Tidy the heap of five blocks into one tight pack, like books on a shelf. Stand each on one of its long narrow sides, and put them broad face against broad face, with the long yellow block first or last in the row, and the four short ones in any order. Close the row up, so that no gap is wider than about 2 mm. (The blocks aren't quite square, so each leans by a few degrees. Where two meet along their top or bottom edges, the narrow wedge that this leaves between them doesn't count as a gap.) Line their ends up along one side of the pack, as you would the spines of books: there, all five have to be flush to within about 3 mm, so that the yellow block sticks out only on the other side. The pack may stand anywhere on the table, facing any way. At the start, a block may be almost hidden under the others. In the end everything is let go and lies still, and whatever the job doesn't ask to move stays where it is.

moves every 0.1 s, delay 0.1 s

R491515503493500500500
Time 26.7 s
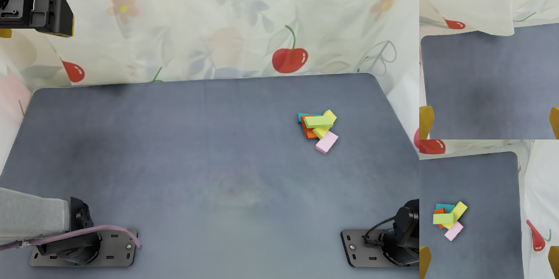C556 R605561343501588548600500498094 L428563347502588548600499498094

R481529506487499500500
R471547511479500500500
R467556513475501500500
R471550511477503499495
R477541508481504499495
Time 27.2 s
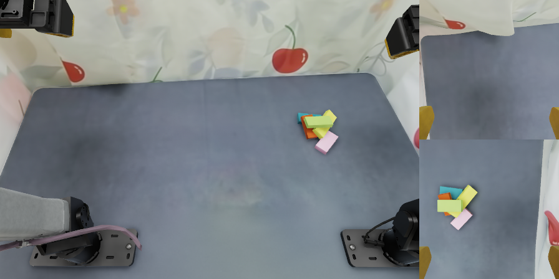C556 R593578347498598522600501503092 L428563347502588548600499498094

R476539508482504498495
R472543509480502499500
R472543510481502499500
R475537510484502499500
R470538512483502500500
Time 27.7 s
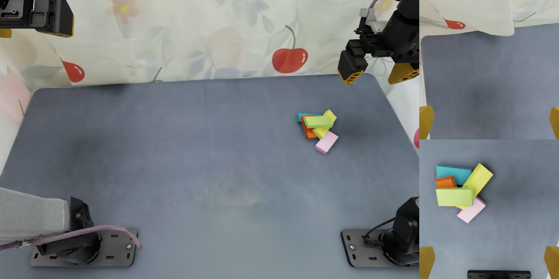C556 R584595349501600495600499503088 L428563347502588548600499498094

R464543516480501501500
R462545517479501501500
R463542515481501502500
R473526510490502503500
R483514506498502504500
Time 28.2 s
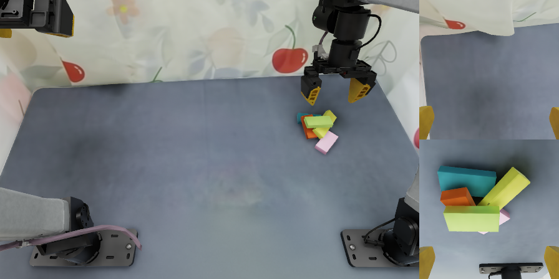C556 R573615353504593465600497504088 L428563347502588548600499498094

R490503505502502504500
R492500504502501503500
R494499502
R494499502
R494499502
R494499502
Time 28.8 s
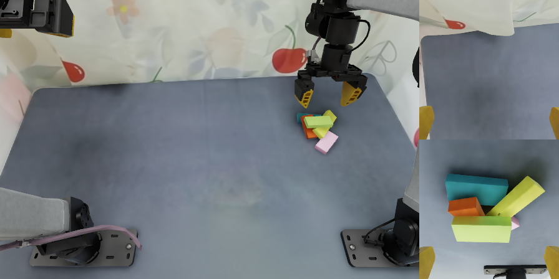C556 R571617354503593463600498503088 L428563347502588548600499498094

R495499502
R496499501
R497499501
R498498501
R499498501
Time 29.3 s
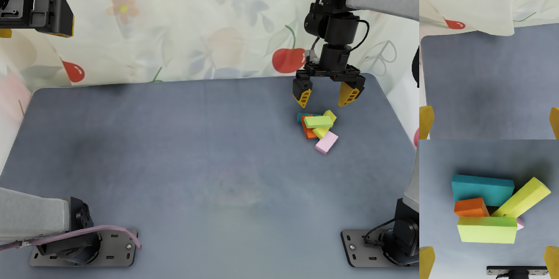C556 R570617354501593463600500502088 L428563347502588548600499498094

R500498501
R500499502
R500499501
R500499501
R500499501
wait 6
R500506497501500498500
R499514494501500496500
R500520487499501496500
R503521482497501495500
R506516484498501496500
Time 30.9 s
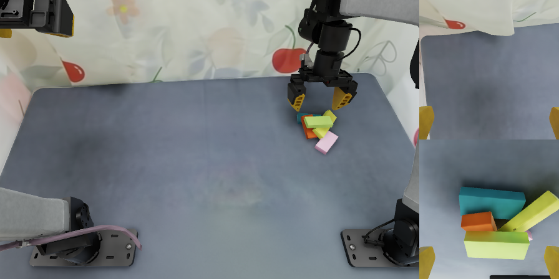C556 R567622354501594466600500502088 L428563347502588548600499498094

R507512486499500497500
R507505489
R506501491499500497500
R506499492499500497500
R506499493499499497500
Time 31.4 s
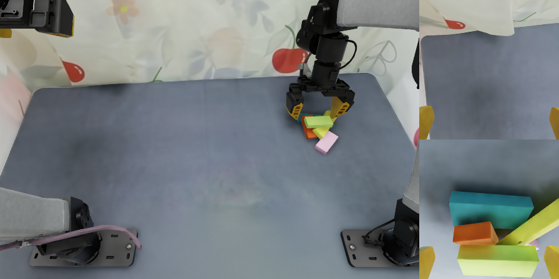C556 R568626352502594465600499501088 L428563347502588548600499498094

R506499493
R506499493
R505500494
R503500497
R502500498
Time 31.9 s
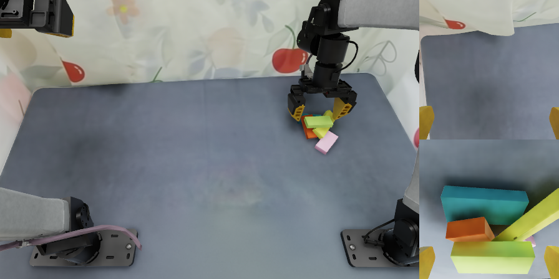C556 R569626351504594465600497502088 L428563347502588548600499498094

hold
hold
hold
hold
R499500500500500500467
R499500500500500500467
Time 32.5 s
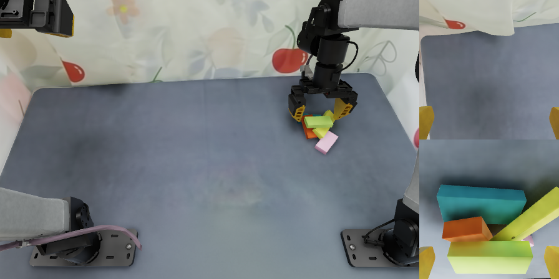C556 R569626350504594465600496502080 L428563347502588548600499498094

R499500500500500500484
R500500500500501501494
R500500500500501501494
R500500500500501500494
R500500500500500500504
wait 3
R499487500501500501490
R497475500503500501490
R487475504514498503490
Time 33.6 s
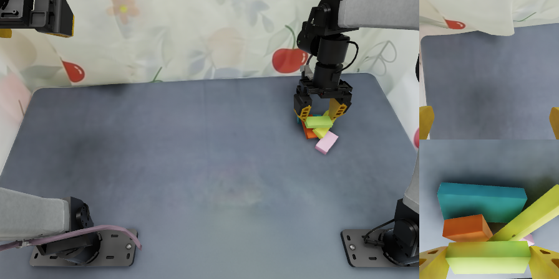C556 R569625349505593464600496502061 L428563347502588548600499498094

R476480510525497505490
R469488507530495506490
R471496499528496505490
R474501498527497503490
R476503498527498502490
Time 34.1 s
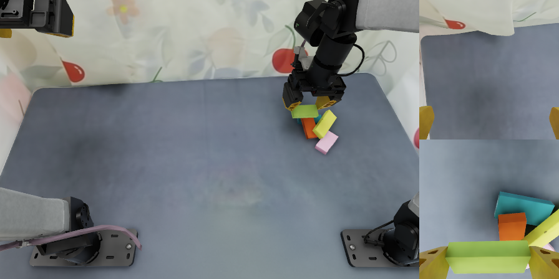C556 R558619353495600504599505509061 L428563347502588548600499498094

R477502500527498502490
R479502500527499502490
R480503501528499502490
R480503501529499502490
R482504501528500501490
